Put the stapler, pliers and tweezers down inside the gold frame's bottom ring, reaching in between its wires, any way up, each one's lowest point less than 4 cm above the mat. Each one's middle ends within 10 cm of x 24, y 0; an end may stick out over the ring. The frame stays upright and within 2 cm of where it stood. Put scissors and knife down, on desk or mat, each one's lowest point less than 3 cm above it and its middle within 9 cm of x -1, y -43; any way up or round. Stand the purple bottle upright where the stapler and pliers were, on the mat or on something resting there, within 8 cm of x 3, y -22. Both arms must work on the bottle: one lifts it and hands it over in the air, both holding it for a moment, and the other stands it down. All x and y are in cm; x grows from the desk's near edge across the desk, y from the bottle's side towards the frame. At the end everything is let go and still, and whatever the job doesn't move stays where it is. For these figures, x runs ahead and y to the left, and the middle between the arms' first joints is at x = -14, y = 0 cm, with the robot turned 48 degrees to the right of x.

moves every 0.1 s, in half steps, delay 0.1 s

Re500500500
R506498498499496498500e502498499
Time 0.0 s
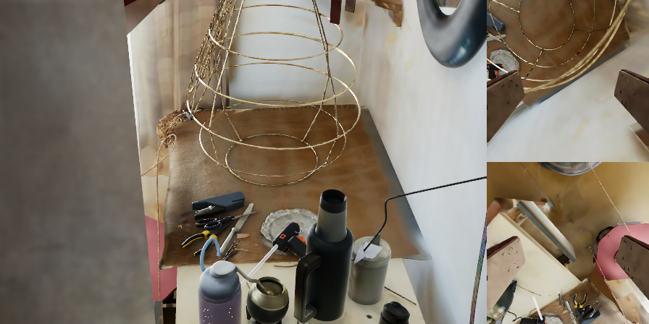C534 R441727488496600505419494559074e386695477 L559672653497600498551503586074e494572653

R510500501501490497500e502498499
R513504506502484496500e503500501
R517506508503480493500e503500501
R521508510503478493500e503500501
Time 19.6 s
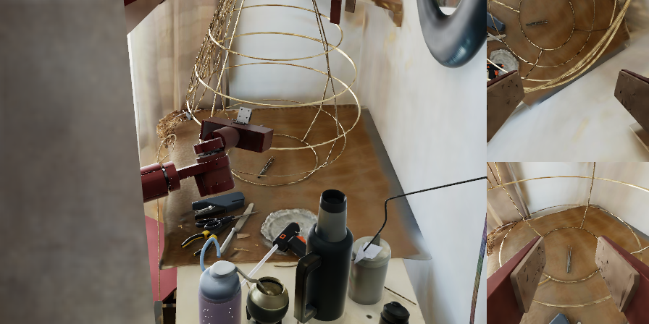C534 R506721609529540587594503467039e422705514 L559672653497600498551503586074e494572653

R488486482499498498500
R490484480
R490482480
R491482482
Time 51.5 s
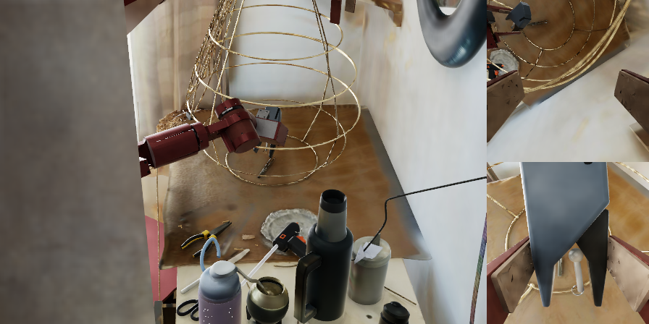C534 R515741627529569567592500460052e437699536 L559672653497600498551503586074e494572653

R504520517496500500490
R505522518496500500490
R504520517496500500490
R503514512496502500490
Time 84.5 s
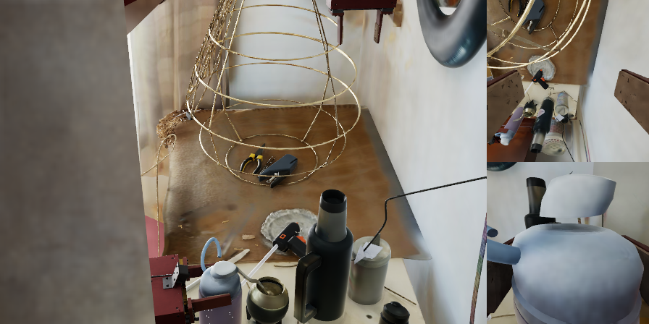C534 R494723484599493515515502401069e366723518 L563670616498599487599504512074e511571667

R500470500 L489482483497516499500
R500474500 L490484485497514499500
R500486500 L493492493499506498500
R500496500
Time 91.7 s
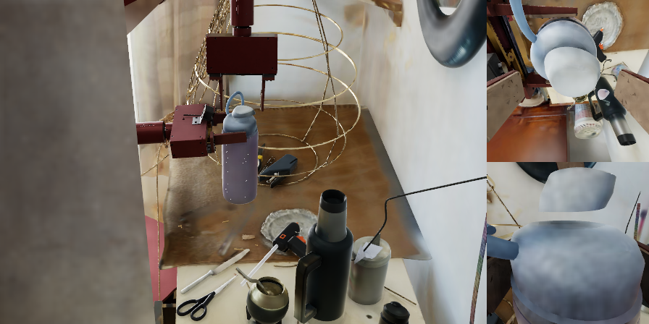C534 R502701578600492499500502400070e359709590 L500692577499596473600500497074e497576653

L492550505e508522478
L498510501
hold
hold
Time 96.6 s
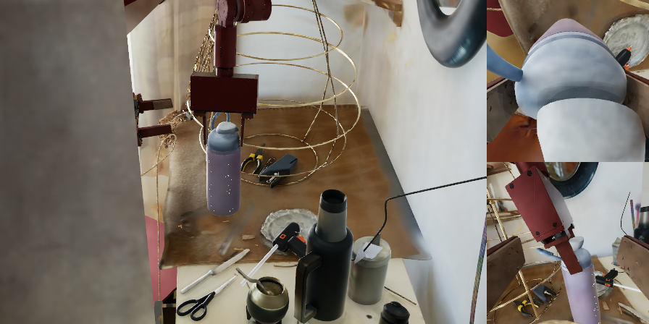C534 R462699586599488504506517402074e342667616 L489719587496597475600502490071e498586643

L488520518e497508492
L497504502
hold
hold
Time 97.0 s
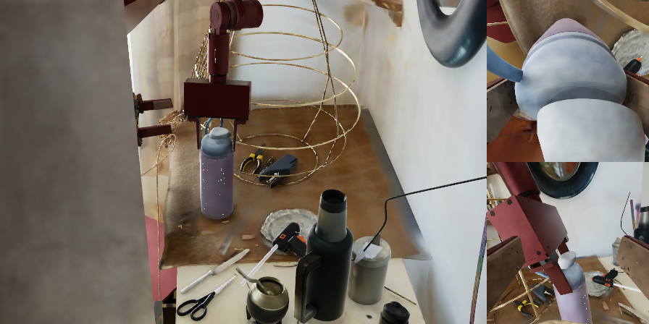C534 R462699586599488504506517402074e342667616 L486723591496597475599502489071e498588640

hold
L500500500499500498514
hold
hold
hold
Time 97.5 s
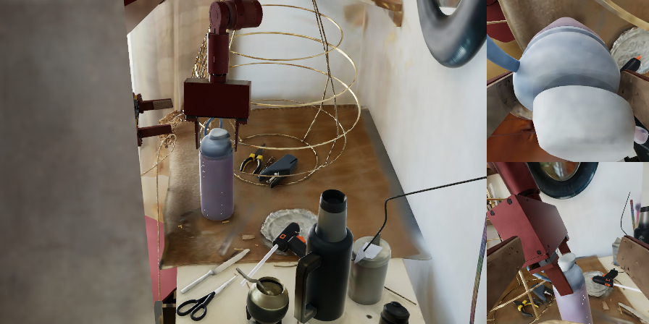C534 R462699586599488504506517402074e342667616 L486723591496597475599501489077e497588641

hold
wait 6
L497490492501500502500e500496504
L494462475500502504500e504484517
L497430462499504506500e508470531
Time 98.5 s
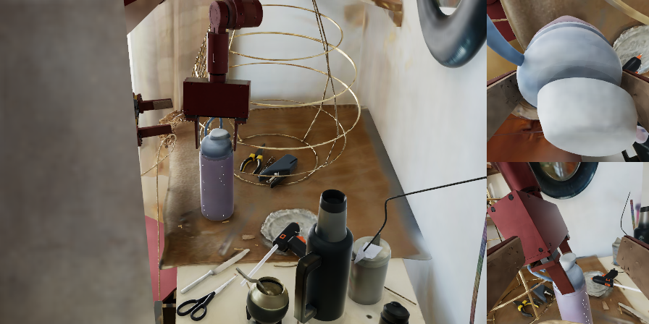C534 R462699586599488504506517402074e342667616 L486722590496597475599501490075e497588641

L506412458e510464538
L514418467499500498500e508468535
L516444480e505480526
L508478495e502492511
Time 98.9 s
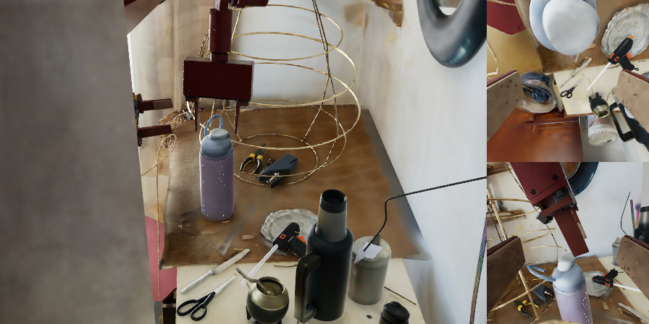C534 R462699586599488504506517402074e342667616 L487705582494596474599503489075e499581648

L502496499
hold
hold
hold
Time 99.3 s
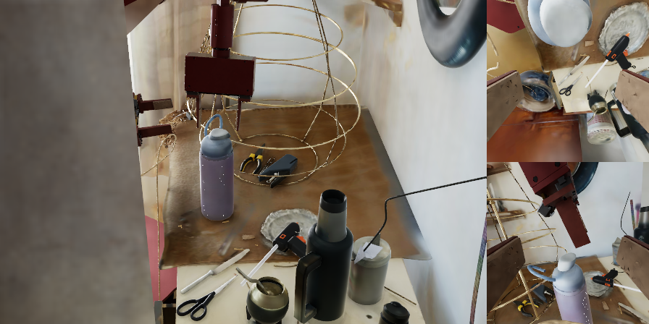C534 R462699586599488504506517402074e342667616 L488703581494596474599503489075e499580649

hold
hold
hold
hold
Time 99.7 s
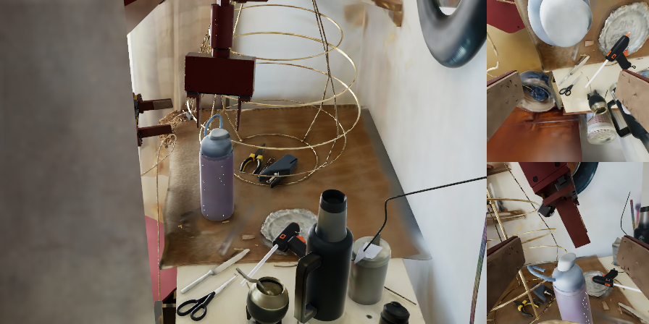C534 R462699586599488504506517402074e342667616 L488703581494596474599503489075e499580649

hold
hold
hold
hold
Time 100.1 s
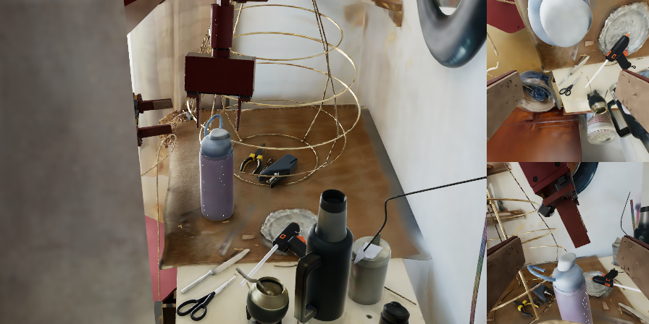C534 R462699586599488504506517402074e342667616 L488703581494596474599503489075e499580649

hold
hold
hold
hold
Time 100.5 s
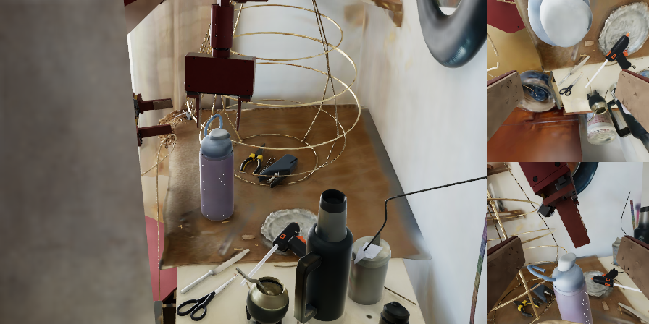C534 R462699586599488504506517402074e342667616 L488703581494596474599503489075e499580649

done
